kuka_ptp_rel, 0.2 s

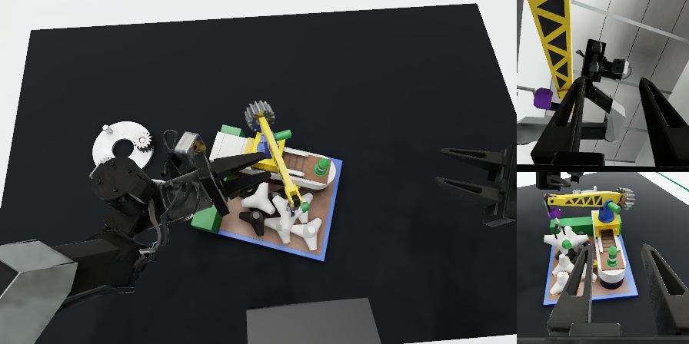R joints -15 74 -35 -68 78 3, 348 -225 268, 43 90 -12, 90 -43 1, 36. L joints -31 97 -49 -65 -46 -93, 375 29 240, 28 -96 7, 27 15 95, 41. Camera 230 41 677, 30 -2 -95, -7 -100 0

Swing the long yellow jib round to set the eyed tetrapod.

R: GRIP(35.5)
L: PTP_REL {A1 2.19, A2 4.00, A3 -2.39, A4 -0.69, A5 -9.04, A6 -0.57}
L: GRIP(40.4)
